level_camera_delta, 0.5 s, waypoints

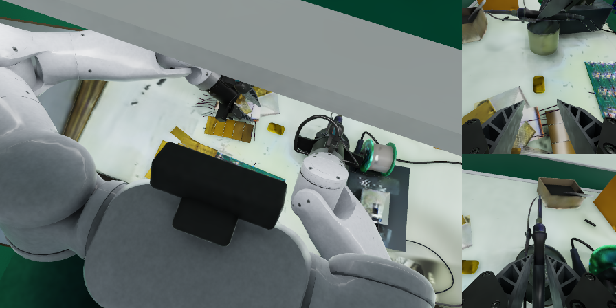R 238 740 244, 38 70 61, 91 -16 -38, 17. L 54 772 318, 66 71 -24, -34 0 -94, 44. Camera 834, 0 96 26, 100 0 0

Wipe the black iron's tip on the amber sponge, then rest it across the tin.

R501499502500501500483 L500496502500500499501
